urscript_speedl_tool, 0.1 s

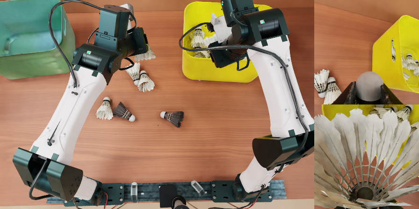R 178 639 358, -7 96 26, 93 -4 37, 21. L -57 618 413, 32 67 67, 91 -40 -4, 21. Camera 908, -1 95 32, 100 1 0

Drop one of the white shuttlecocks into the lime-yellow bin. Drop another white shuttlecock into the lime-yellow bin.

speedl(in_tool([0.045, 0.183, 0.024, -0.21, 0.23, 0.45]), a=5) # right
rq_move(200) # right
speedl(in_tool([0.066, 0.241, 0.135, -0.49, 0.45, 0.40]), a=5) # left
rq_move(201) # left
